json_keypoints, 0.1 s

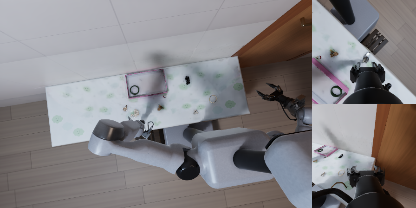R 288 -438 231, 71 33 -62, 40 -92 -3, 88. L 163 422 62, 0 0 -100, -70 71 0, 53. Camera 212 297 1284, 8 -2 -100, -17 -99 0
{"right": {"points": [202.3, -477.5, 304.7, 266.6, -388.3, 232.5, 309.4, -487.2, 229.0]}, "left": {"points": [162.7, 421.5, 181.8, 137.3, 447.6, 61.8, 188.3, 395.9, 61.8]}}

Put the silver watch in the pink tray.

{"left": {"points": [161.7, 418.8, 171.1, 136.8, 445.9, 51.1, 187.0, 392.3, 51.1]}}
